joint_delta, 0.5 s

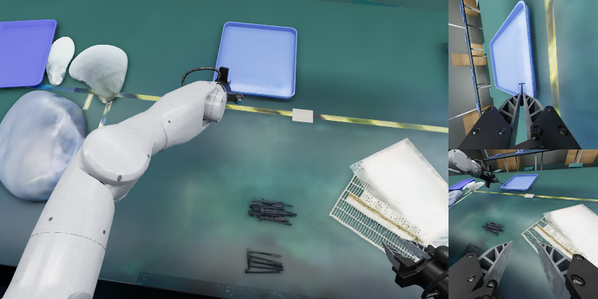R joints -30 34 -18 -124 73 -4 20, 261 -358 178, 68 36 -64, 36 -92 -14, 38. L joints 14 -84 32 -35 -30 15 -9, 711 76 96, 76 -13 -64, -63 10 -77, 5. Camera 111 2 853, 44 6 -90, 13 -99 0

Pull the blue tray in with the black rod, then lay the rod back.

R525536444547426407532501 L501499501503500499500495
